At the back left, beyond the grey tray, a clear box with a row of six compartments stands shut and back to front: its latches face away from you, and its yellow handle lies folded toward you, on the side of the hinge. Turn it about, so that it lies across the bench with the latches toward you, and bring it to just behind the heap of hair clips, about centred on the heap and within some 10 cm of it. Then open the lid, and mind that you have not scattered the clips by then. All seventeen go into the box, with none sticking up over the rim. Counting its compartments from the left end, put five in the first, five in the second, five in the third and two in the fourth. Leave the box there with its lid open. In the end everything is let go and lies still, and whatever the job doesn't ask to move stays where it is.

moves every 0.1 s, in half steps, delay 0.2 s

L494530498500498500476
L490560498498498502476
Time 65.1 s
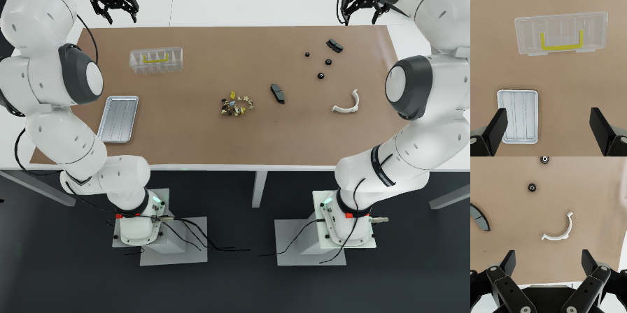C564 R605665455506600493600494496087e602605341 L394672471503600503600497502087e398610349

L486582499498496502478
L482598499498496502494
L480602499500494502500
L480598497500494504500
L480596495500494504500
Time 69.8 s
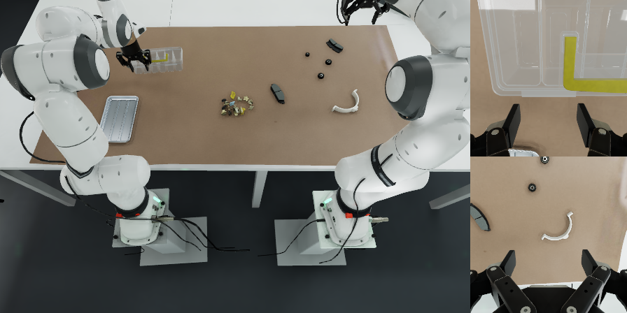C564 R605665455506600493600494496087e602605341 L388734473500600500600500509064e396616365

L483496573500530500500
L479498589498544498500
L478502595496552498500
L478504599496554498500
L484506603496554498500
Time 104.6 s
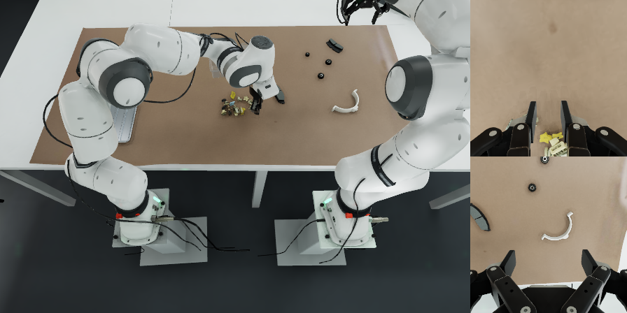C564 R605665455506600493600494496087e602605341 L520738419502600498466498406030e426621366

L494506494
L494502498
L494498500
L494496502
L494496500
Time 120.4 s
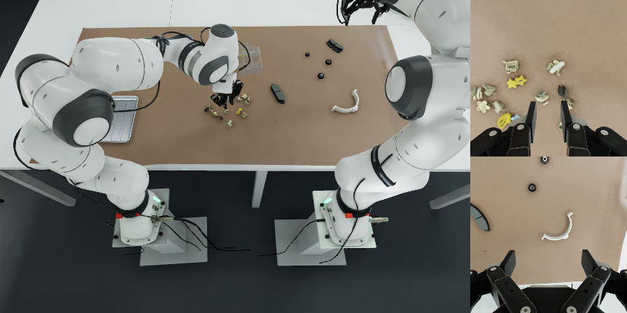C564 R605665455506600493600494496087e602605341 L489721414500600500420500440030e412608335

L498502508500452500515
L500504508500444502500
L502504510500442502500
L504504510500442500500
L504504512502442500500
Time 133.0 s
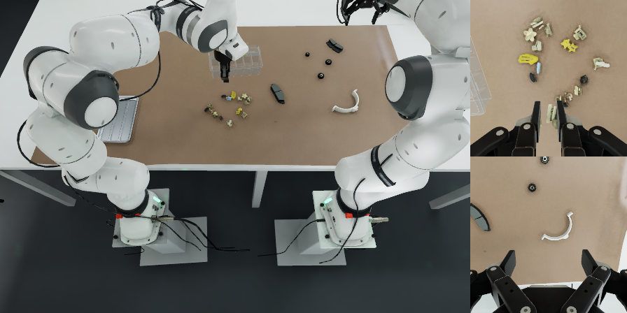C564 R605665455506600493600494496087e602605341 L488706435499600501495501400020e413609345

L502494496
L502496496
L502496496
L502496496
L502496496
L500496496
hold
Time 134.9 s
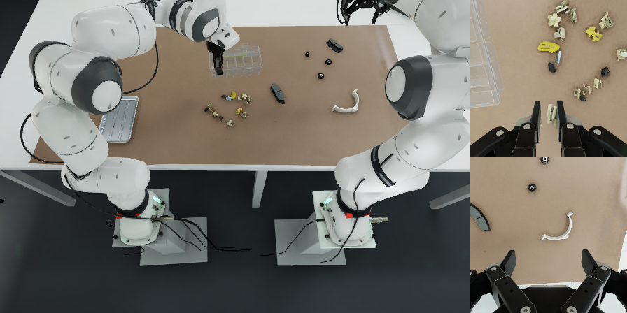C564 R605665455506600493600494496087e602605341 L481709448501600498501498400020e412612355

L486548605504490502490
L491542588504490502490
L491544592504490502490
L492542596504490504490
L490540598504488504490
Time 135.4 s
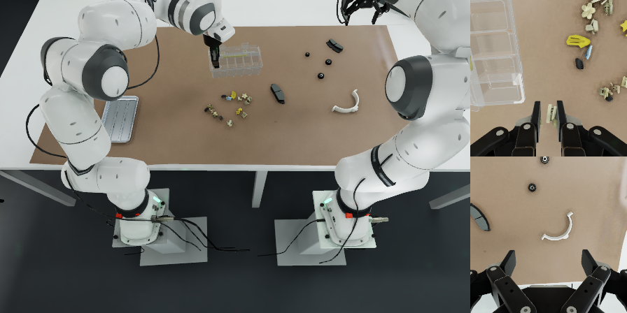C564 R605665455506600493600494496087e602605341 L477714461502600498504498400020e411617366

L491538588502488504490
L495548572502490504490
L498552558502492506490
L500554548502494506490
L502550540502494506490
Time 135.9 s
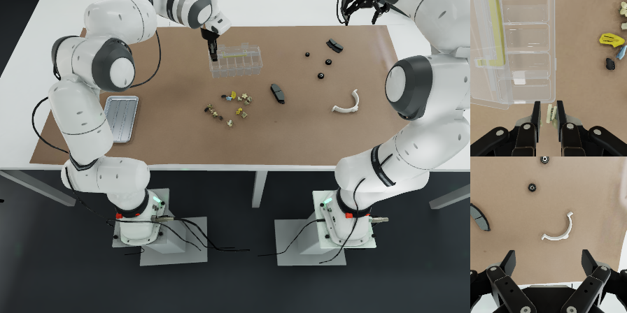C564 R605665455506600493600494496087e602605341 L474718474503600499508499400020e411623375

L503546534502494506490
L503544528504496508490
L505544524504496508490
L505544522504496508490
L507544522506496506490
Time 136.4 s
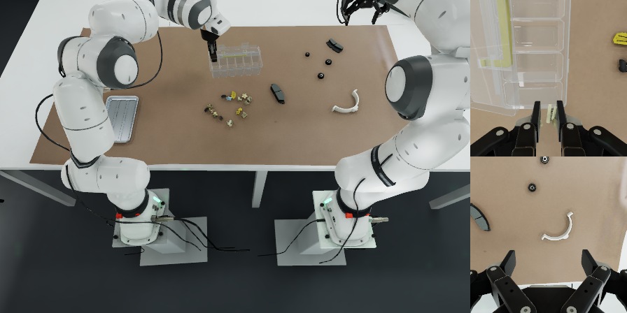C564 R605665455506600493600494496087e602605341 L473722477503600498510497400020e411626379

L507542522506496506490
L507538522506496506490
L507534520506496506490
L507530520506498506490
L507528520506498506490
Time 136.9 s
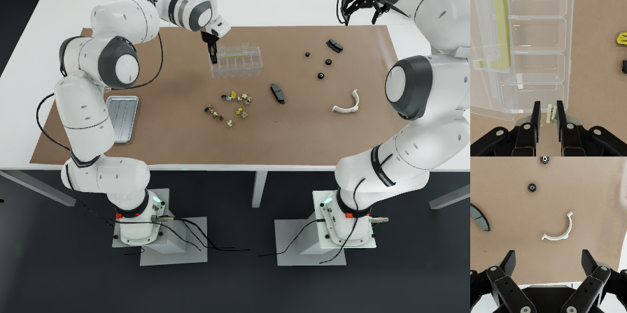C564 R605665455506600493600494496087e602605341 L473725477503600497510497401020e411627380

L507528520506498506490
L507528520506498506490
L507528520506498506490
L507528520506498506490
L507526518506498506490
L507518514
L502508510
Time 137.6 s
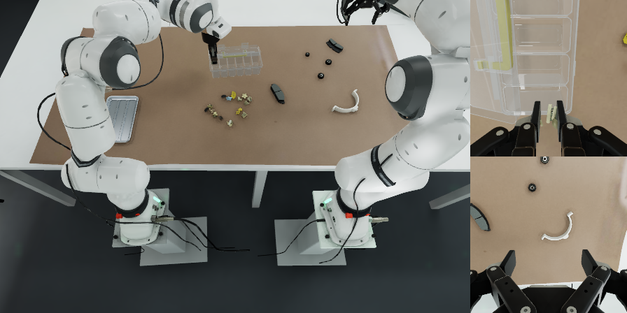C564 R605665455506600493600494496087e602605341 L473727479501600499510498401020e412628380

L498500506
L496496506
L496496504
L498496504
L498496502
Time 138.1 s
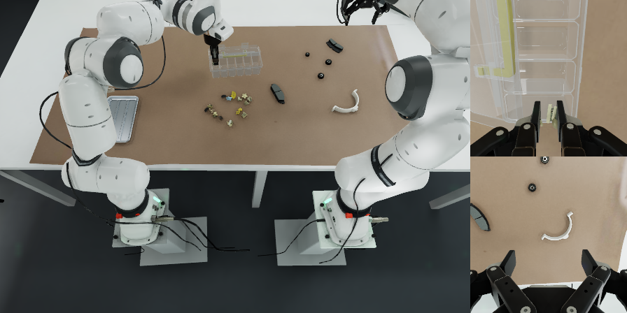C564 R605665455506600493600494496087e602605341 L474729480500600500510500401020e413629382

L496498502
L496498502
L496498502
L496498502
L496498502
L496498502
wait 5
L500510498
L500520498
L500520498
L500526498
L500528496
L500528496
L500528494
L500528494
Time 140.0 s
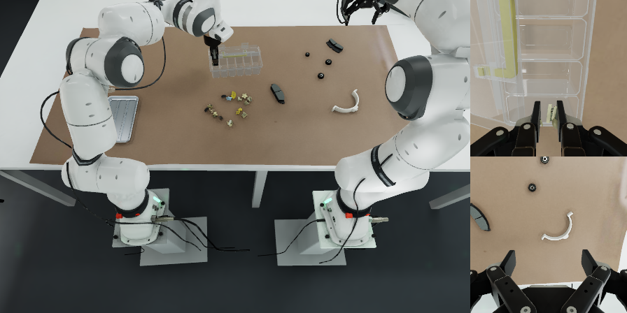C564 R605665455506600493600494496087e602605341 L474731481500600500511500401020e413630383

L500526494
L500524494
L500518494
L500512494
L500508494
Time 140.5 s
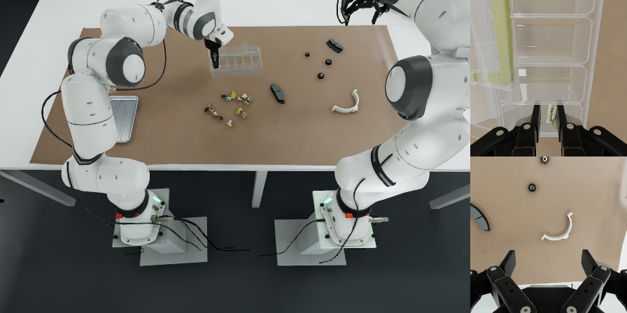C564 R605665455506600493600494496087e602605341 L474735481500600500511500401020e413631384

L498506494
L498504494
L498502496
L498500496
L498500496
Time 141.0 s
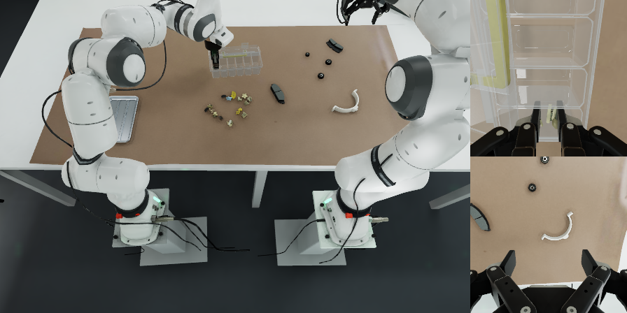C564 R605665455506600493600494496087e602605341 L474736480500600500511500401020e413631384

L498500496
L498500496
L498500496
L498500496
L498498496
L498498498
L498496498
L498496498
L498496498500498500514
L498496498500498500505
L498496498500498500505
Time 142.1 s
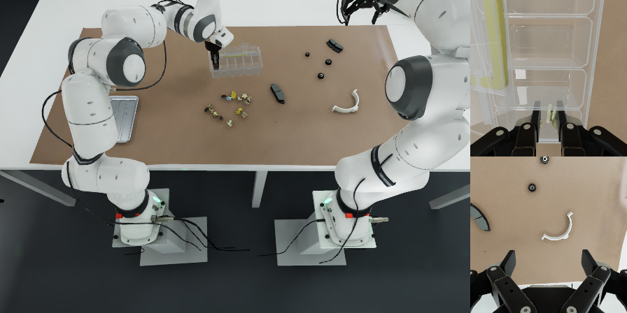C564 R605665455506600493600494496087e602605341 L474737480500600500511500401020e413631384

L498496498
L498496498
L498496498
L498496498
L498496498
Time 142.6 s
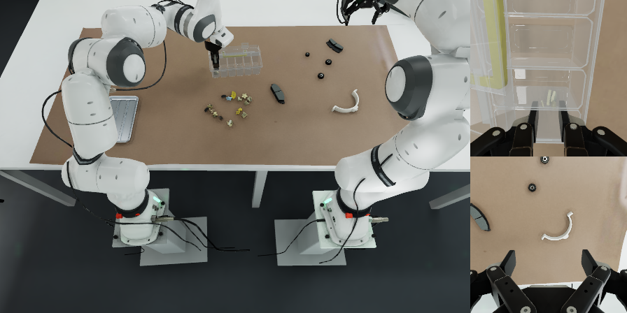C564 R605665455506600493600494496087e602605341 L474737480500600500512500401025e413631384

L498496498
L498496498
L498496498
L500496498
L500476498
L500456498
L500438496
L500428494
L500424492
L504424490494500498500
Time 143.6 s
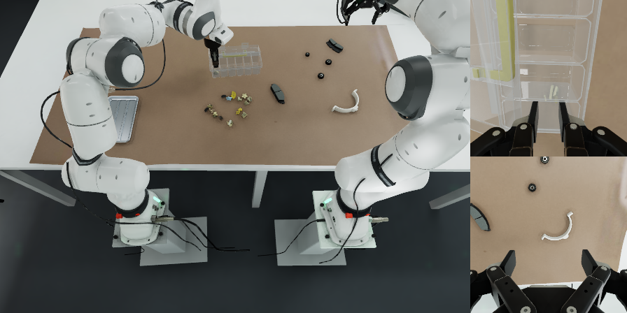C564 R605665455506600493600494496087e602605341 L474732481500600502512502401025e413630382

L510448460492508498521
L517472429492516496521
L518492403492522496519
L511500412492518496507
L505500408494520496500
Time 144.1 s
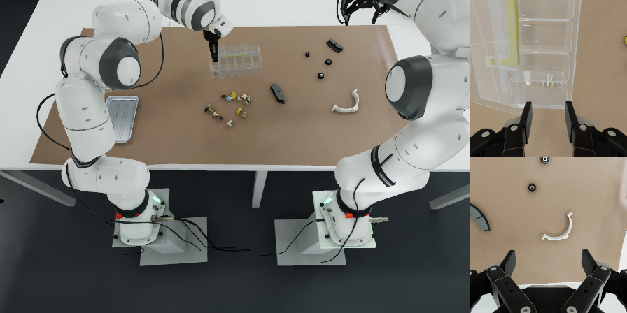C564 R605665455506600493600494496087e602605341 L474722478498600503509503400043e413625377

L502498406496522496500
L504498396496524494500
L503498416498518496500
L503496412498520496500
L503496408498522496500
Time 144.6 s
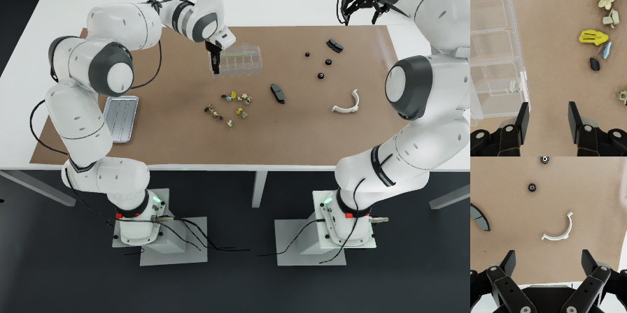C564 R605665455506600493600494496087e602605341 L477723462498600501498501400046e412619368

L506498398498524494500
L503498418498520496500
L503496416498520496500
L505496412498522496500
L508496402498524496500
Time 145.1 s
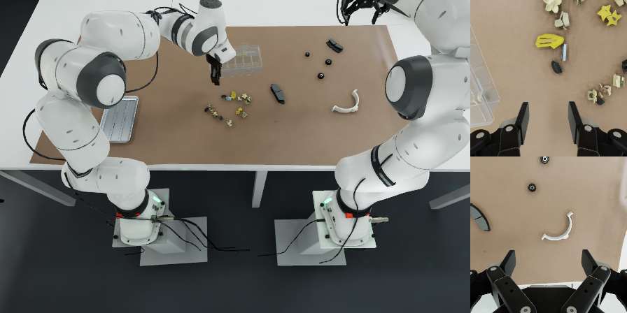C564 R605665455506600493600494496087e602605341 L478723447498600500488500401046e412613357

L505496420500520496500
L505494416500520496500
L507494412500522496500
L510496402500524496500
L511496420500520498500
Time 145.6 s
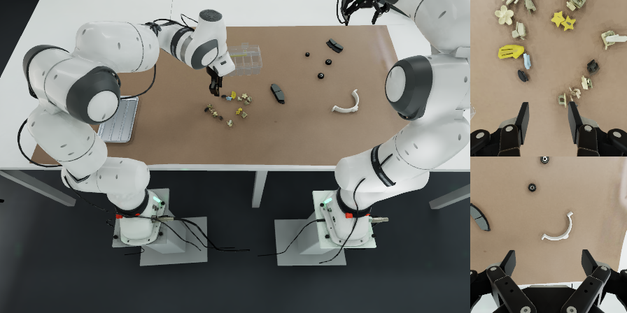C564 R605665455506600493600494496087e602605341 L479724433499600500477500403046e412610346

L509508430500518498500
L510518442500516498500
L512528448500516496500
L512526456498514496500
L513524465498510496500
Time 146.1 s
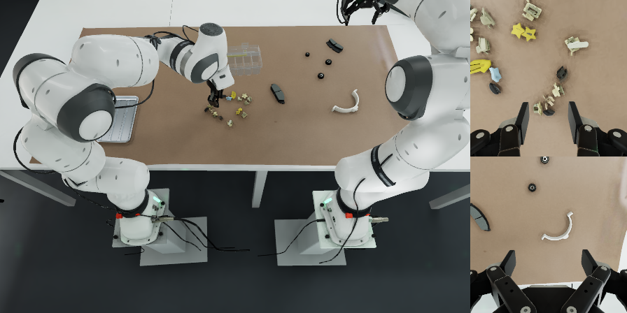C564 R605665455506600493600494496087e602605341 L479726421498600500468500405046e412608337

L513520477498508496500
L513516483500506496500
L515516485498506496500
L518518487498506496500
L518518489498506496500
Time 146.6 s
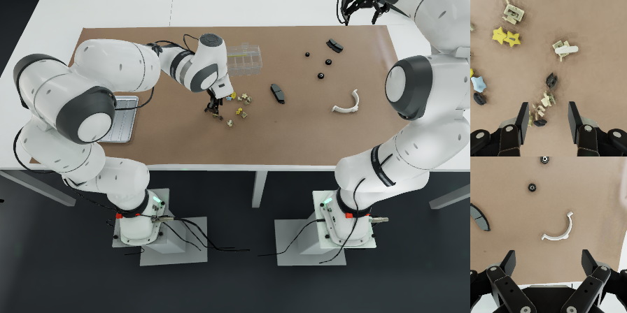C564 R605665455506600493600494496087e602605341 L479731417498600501466500406046e412608336

L520520489498506496500
L520518491498506496500
L522514491496506496500
L522510493496506498500
L522508495496506498500
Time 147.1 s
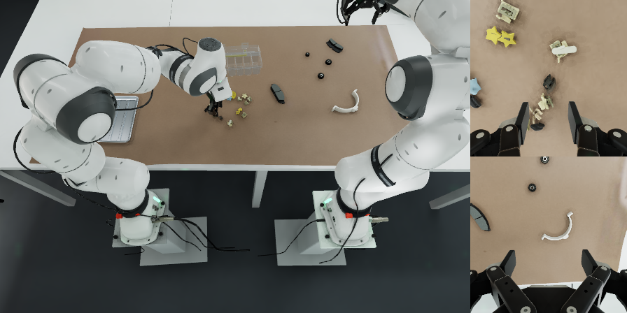C564 R605665455506600493600494496087e602605341 L478734416499600501466501406046e412608337

L524508495496506498500
L522508495496506498500
L522508495496506498500
L522508495496506498500
L522508495496506498500
L522508495496506498500
L520506497496506498500
L518504501
L512500506
L508500508
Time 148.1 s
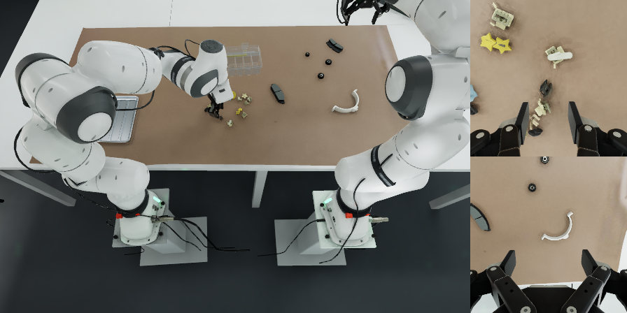C564 R605665455506600493600494496087e602605341 L479735415499600501464500407046e413608337

L506498508
L504498506
L504498506
L504498506
L504498506
L504498506
L504498506
L502498506
L502498504
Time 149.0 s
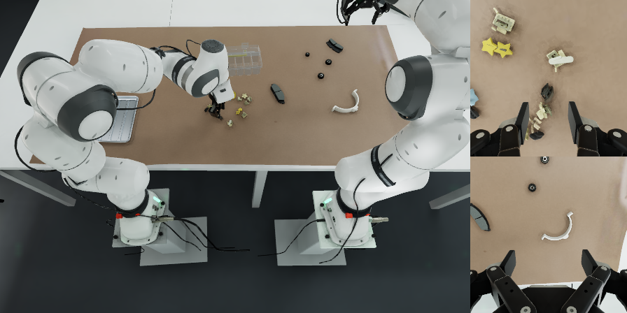C564 R605665455506600493600494496087e602605341 L480735415499600500463500407046e413608338

hold
hold
hold
L496500502
L496500502
L496500500
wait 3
L496518500
L496530500
L496540500
L498536502
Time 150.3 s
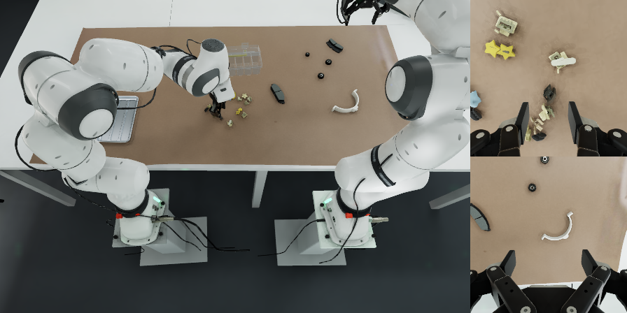C564 R605665455506600493600494496087e602605341 L481735415500600499463499407046e413608340

L498534500
L498530500
L498526500504496500500
L496526500504494500500
L496526498504494500500
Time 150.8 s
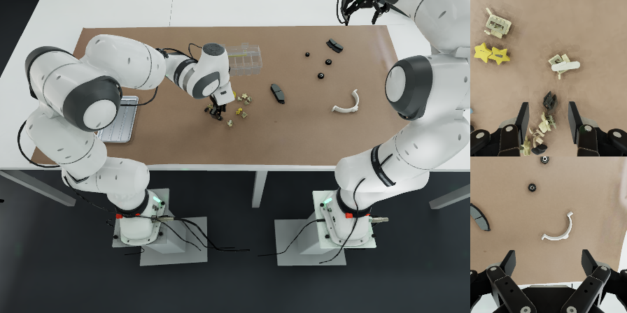C564 R605665455506600493600494496087e602605341 L481741416500600498461498408046e413609345

L494526498504496502500
L494522498504496502500
L494516498504496500500
L496510500504496500500
L494506500504496500500
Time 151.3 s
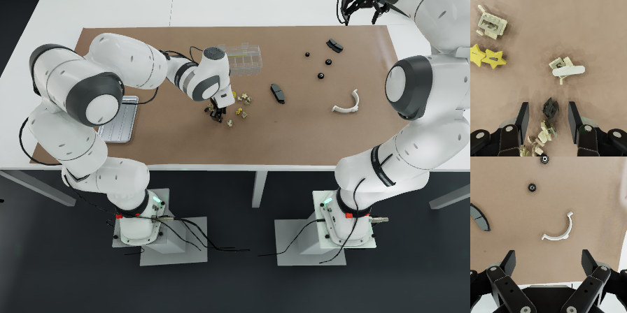C564 R605665455506600493600494496087e602605341 L481744415500600498461498408046e414610347

L494504500504496502500
L494504500504496502500
L494504498504496502500
L494504498504494500500
L494504498504494500500
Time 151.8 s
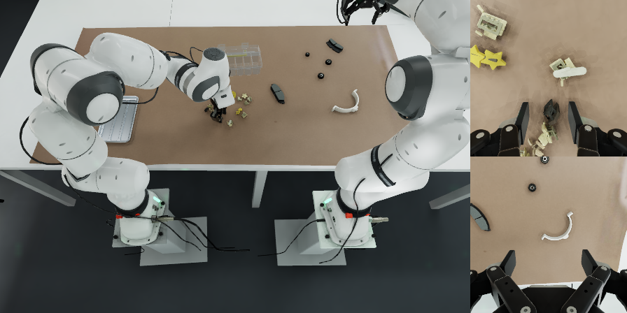C564 R605665455506600493600494496087e602605341 L481745416500600498461499408046e414610348

L494504498504494500500
L494504498504496502500
L494504498504496502500
L494504498
L496502498
L496502498
L496502498
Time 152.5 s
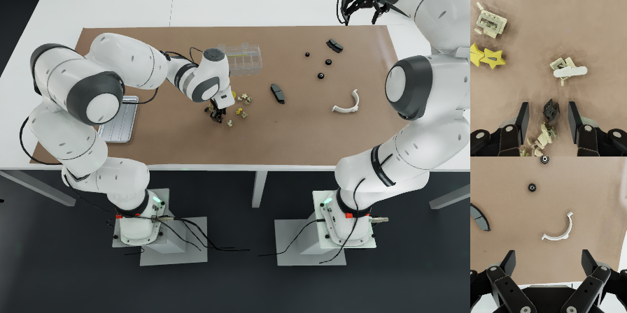C564 R605665455506600493600494496087e602605341 L481745416500600499462499407046e414610348

hold
hold
L498498498502498500460
L498498498500498500460
L500496498500500500460
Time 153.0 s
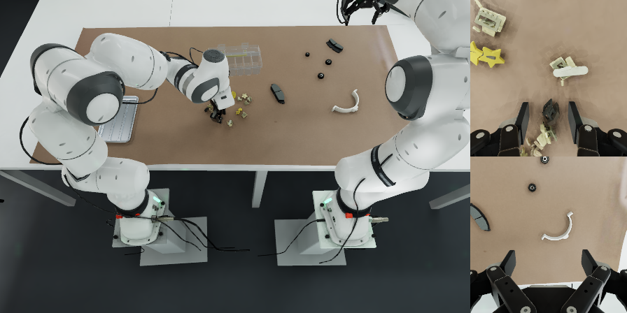C564 R605665455506600493600494496087e602605341 L481746416500600500463500407045e414610348

L500496498500500500471
L498496498500500500475
L498496498500500500475
L498496498500500500475
hold
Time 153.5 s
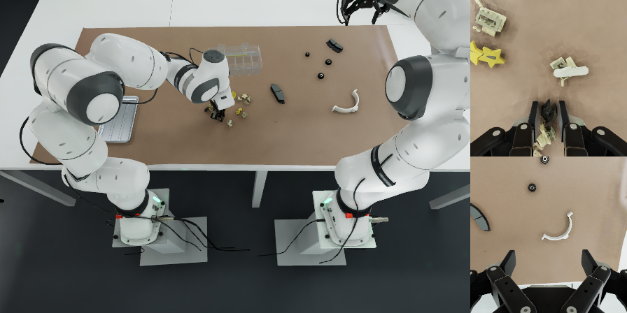C564 R605665455506600493600494496087e602605341 L481746416500600500463500407025e414610347

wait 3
L498462498
L498430498
L498410498500486500490
L498398496500476502490
L498402496500464502490
L500410494500458502490
L502406504498462500490
L507398514498470500490
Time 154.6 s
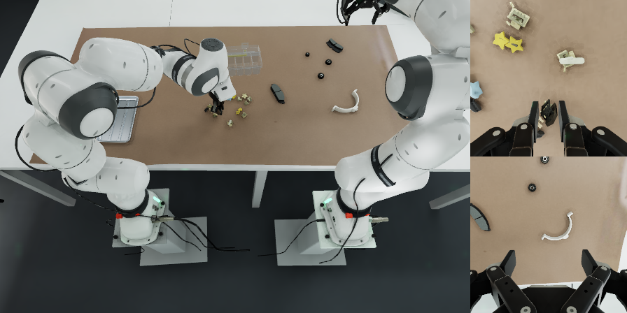C564 R605665455506600493600494496087e602605341 L481733417500600501475501403025e413608339

L509384530496478498490
L512372544496486498490
L509404534496490498490
L507440518496494498490
L502474502494496498490
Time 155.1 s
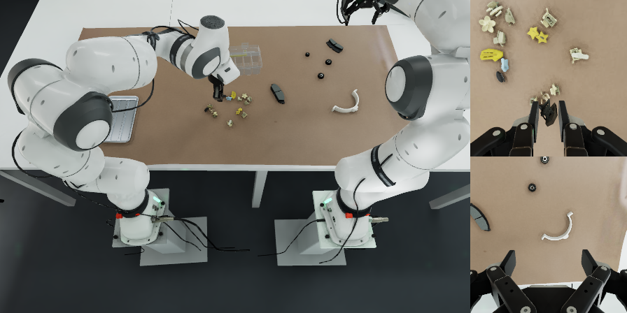C564 R605665455506600493600494496087e602605341 L482715422499600502490502400025e412607333

L500490494494498498490
L500492494494498498490
L500492494494498498490
L500492494494498498490
L500492494494498498490
L500492494494498498490
L500492494
L502492496
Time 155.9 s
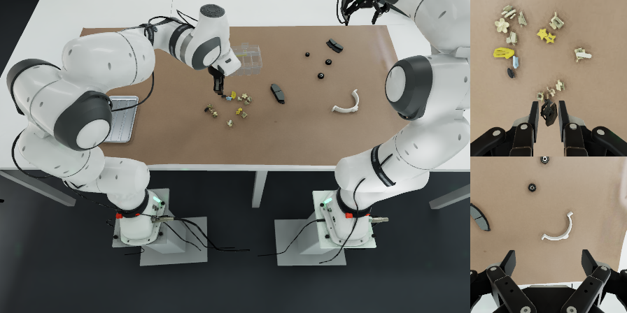C564 R605665455506600493600494496087e602605341 L482711424500600502492502400025e412607333

L502492498
L502496500
hold
hold
hold
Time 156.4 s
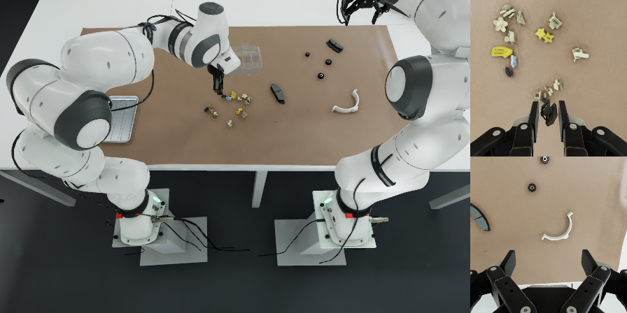C564 R605665455506600493600494496087e602605341 L482710423500600500493500400025e412607333

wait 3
L503504528500500500490
L502510558500496500490
L503516586
L503522578
L505530588498494502490
L508532594498492502490
L508530606500490504490
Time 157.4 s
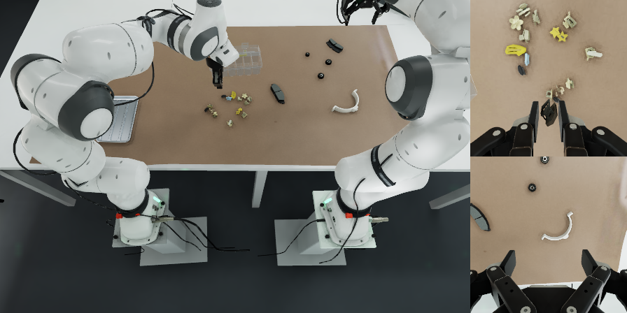C564 R605665455506600493600494496087e602605341 L481710431501600500495500400025e412608339

L509524584500492504490
L509526586500492504490
L509526590500492504490
L506524602502490504490
L507522582502492502490
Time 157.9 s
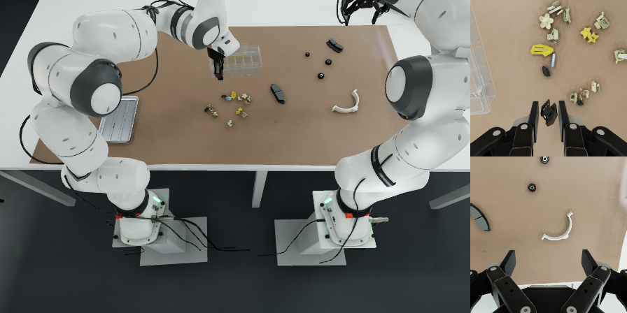C564 R605665455506600493600494496087e602605341 L482713445501600499498499400025e412612353

L507524586502490502490
L507526590502490504490
L508526602502490504490
L509524582500492504490
L513528586500492504490
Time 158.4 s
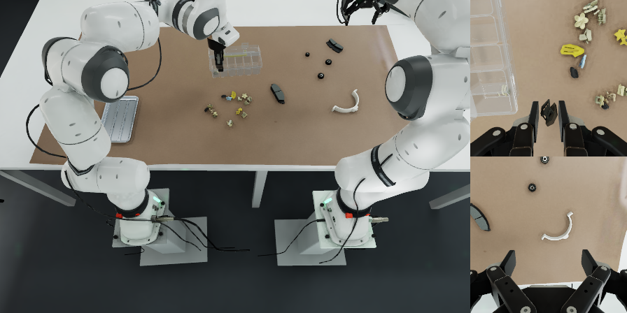C564 R605665455506600493600494496087e602605341 L481715459502600499503499400025e412617365

L513530588502490504490
L513528592502490504490
L511528582502490504490
L511534570502492506490
L510540556504494506490
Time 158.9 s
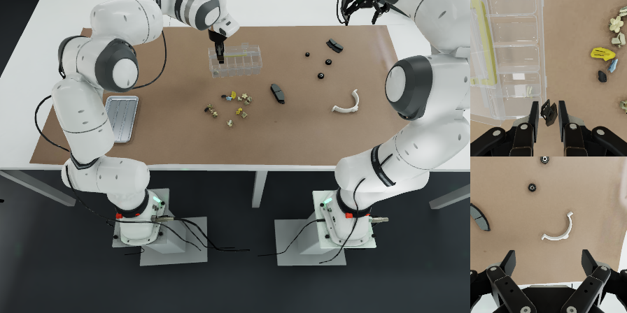C564 R605665455506600493600494496087e602605341 L481718472502600498506498400025e414624376

L510540544504494506490
L507536536504494506490
L505532530504496504490
L503530526504496504490
L503530522506496504490
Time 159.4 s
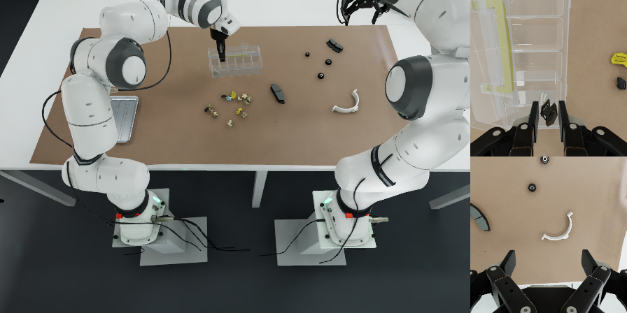C564 R605665455506600493600494496087e602605341 L482723478502600498508497400025e415630382

L503530520506496504490
L505532522506498504490
L505528522508498504490
L507524522508498504490
L507520522508496504490
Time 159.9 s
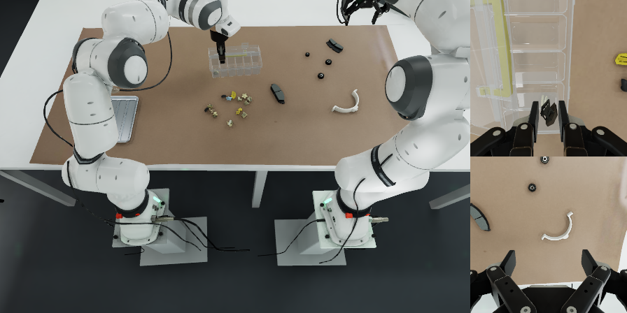C564 R605665455506600493600494496087e602605341 L482726479502600496508496400024e416632384

L505516520508496504490
L505516520508496504490
L505514520508496504490
L505514520508496504490
L505514520508498504490
L505514520508498504490
L505514520508498504490
L505514520508498504490
L505514520508496504490
L505514516506496502490
L504512512
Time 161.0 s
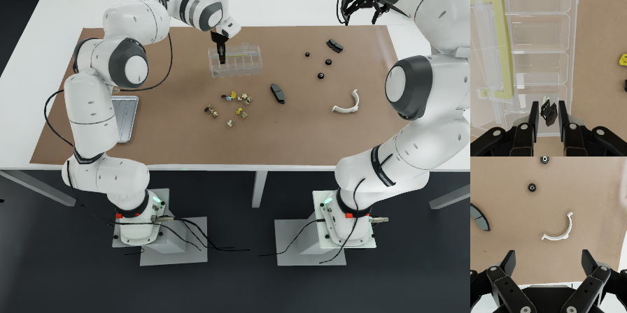C564 R605665455506600493600494496087e602605341 L482727480501600498509498400024e416632384

L502508510
L500504510
L502504508
L502502508
L502502508
L502502508
L502502508
L502502508
L502504508
L502504506
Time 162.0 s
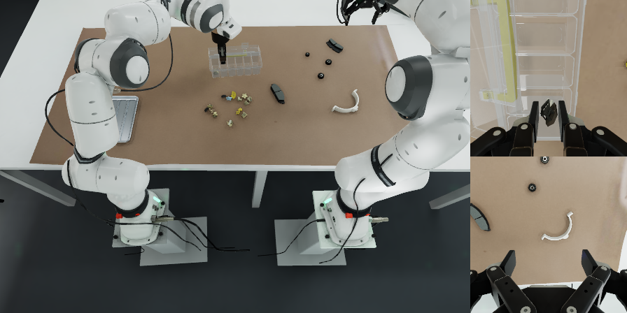C564 R605665455506600493600494496087e602605341 L482728481500600499510499400024e416633385

L502504504
hold
hold
hold
hold
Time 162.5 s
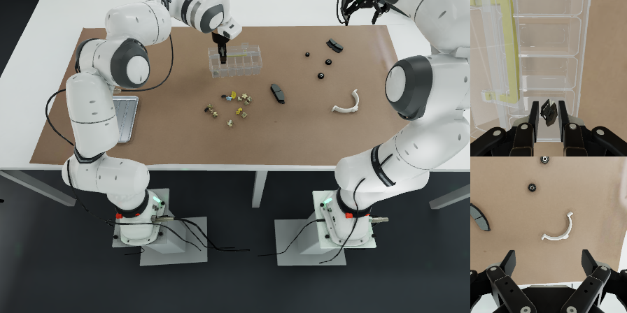C564 R605665455506600493600494496087e602605341 L483729481500600500510500401024e416633385

L500510500
L500518500
L500526498
L498528498500500500479
L498526496500500500479
L496524494500500500479
L496520494
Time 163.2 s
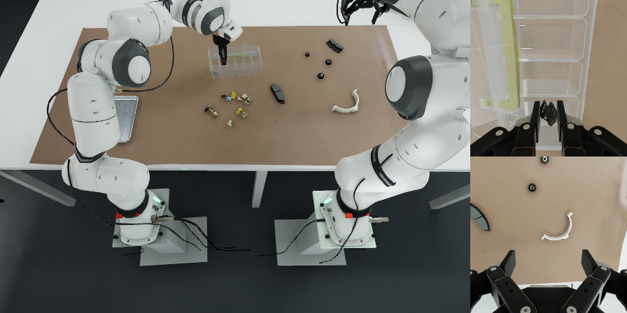C564 R605665455506600493600494496087e602605341 L483732482501600500510500401021e417635386

L494520492
L494516492
L494512492
L494506492
L494502492
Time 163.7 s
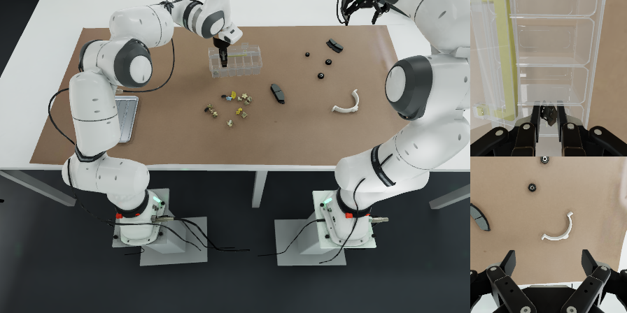C564 R605665455506600493600494496087e602605341 L483735482501600500510500401021e417636387

L494502490
L494500490
L494498492
L494496492
L492496494
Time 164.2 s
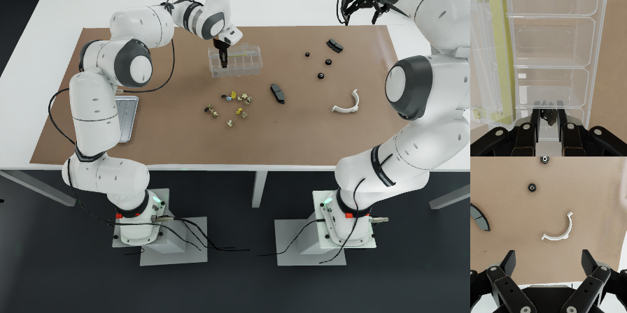C564 R605665455506600493600494496087e602605341 L483736482501600500510500401021e417636388

L492496494
L494496494
L494494494
L494494492
L494494492
L494494492500500502514
L494494492
L494494492
L494494492500500502496
L494494492500500502494
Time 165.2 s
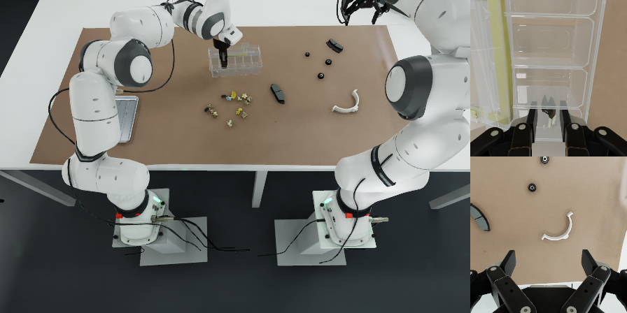C564 R605665455506600493600494496087e602605341 L483737482501600500510500401029e417636388

L494494492500500502494
L494494492
L494494494
L494494494
L496494496
